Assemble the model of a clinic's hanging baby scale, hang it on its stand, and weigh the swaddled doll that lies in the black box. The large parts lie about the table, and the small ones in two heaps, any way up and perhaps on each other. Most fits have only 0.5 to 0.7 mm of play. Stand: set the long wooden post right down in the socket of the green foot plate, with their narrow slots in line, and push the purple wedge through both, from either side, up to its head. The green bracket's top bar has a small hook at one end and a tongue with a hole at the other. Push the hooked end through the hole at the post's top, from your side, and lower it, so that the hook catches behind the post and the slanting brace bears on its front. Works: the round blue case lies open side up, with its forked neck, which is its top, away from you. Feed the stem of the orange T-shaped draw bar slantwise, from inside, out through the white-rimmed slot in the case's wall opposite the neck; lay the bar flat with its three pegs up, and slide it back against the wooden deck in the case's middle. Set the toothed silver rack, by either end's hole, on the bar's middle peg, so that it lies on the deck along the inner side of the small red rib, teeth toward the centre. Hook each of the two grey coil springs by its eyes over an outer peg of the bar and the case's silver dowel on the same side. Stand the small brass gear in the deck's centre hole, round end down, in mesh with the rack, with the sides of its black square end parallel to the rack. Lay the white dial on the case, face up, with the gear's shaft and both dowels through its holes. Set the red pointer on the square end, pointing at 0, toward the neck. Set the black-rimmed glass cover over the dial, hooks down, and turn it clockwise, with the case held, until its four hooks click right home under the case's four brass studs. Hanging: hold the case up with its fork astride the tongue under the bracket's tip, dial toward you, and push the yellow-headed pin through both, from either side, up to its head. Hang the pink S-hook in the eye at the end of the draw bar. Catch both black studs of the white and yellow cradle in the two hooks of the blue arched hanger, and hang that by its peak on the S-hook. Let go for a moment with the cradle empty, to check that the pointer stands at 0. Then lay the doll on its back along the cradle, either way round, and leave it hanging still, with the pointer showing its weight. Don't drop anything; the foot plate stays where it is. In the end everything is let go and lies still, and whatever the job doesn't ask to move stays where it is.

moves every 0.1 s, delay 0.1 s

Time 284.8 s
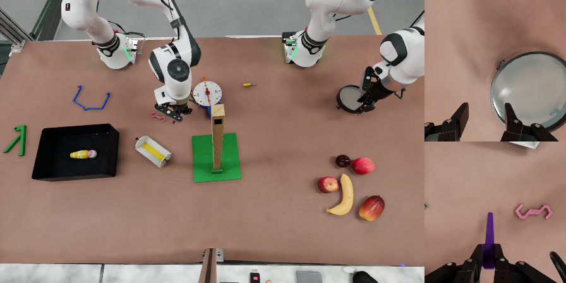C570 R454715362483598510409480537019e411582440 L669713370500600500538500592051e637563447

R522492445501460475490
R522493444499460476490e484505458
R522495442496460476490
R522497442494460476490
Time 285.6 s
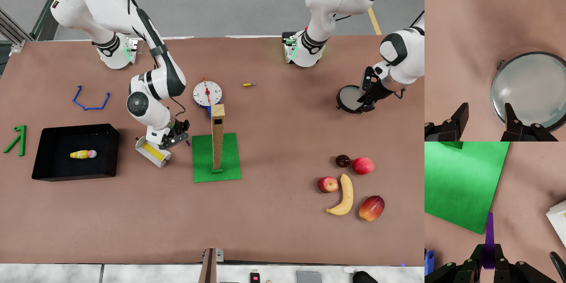C570 R461713333522597510413524456019e403586418 L669713370500600500538500592051e637563447

R521506441483462478490
R520505443482463478490
R520505445480464478490
R519505446479465478490
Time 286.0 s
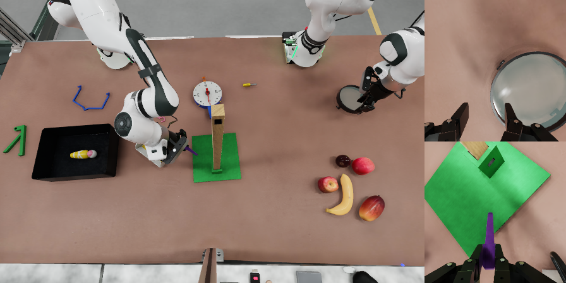C570 R465715319539592509444531423019e401592407 L669713370500600500538500592051e637563447

R518505449477466478490
R517506452476467478490
R517507458476471480490
R517508462478474482490
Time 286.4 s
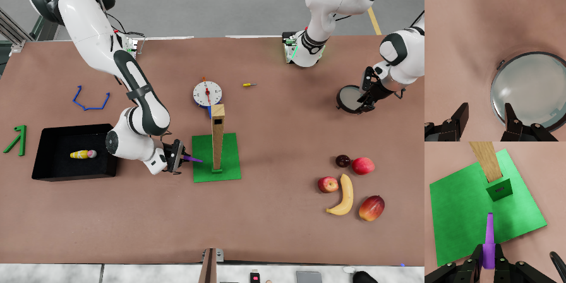C570 R468718307555583507482520404019e396600397 L669713370500600500538500592051e637563447

R517508469482480485490e484530473
R518507475485485488490e487528477
R516504481490492491490
R513501483493496494490
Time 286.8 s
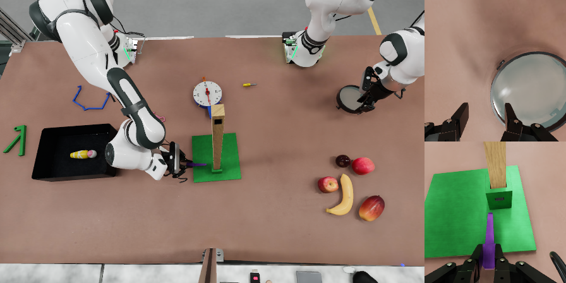C570 R471723302564576507505505400019e393607391 L669713370500600500538500592051e637563447

R510497485496499496490
R508494487497500497490
R506493488497501497490
R504494489497501497490
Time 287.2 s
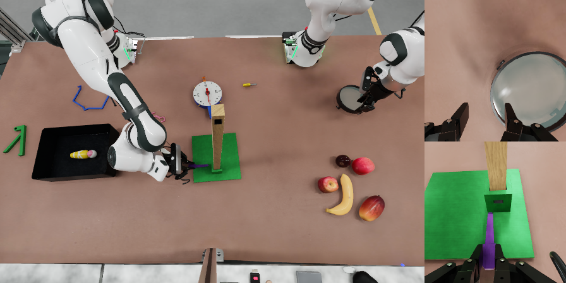C570 R473724300566575507508502400019e393610389 L669713370500600500538500592051e637563447

R504494489498501497490
R504494489498501497490
R503495490498501498490
R501497492
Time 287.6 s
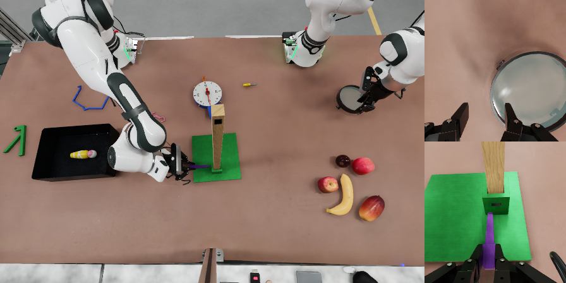C570 R474723299567574506508501400019e392610389 L669713370500600500538500592051e637563447

R501499496
hold
hold
hold
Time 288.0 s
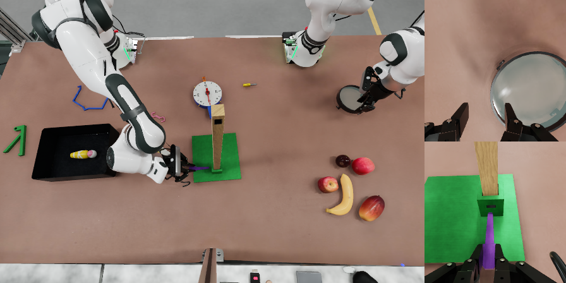C570 R474722297568574505507500400019e392611388 L669713370500600500538500592051e637563447

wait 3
R500499500
R500497499
R502497499
R503497499
R502498500
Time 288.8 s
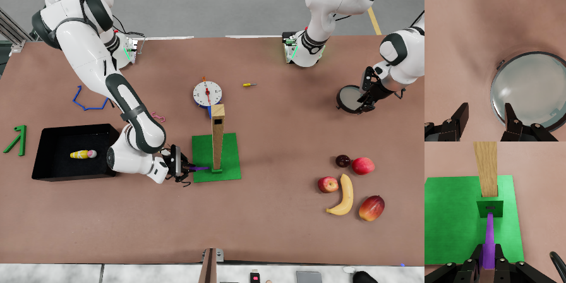C570 R474722297568573505507500400019e392611388 L669713370500600500538500592051e637563447

R502499501
hold
hold
hold
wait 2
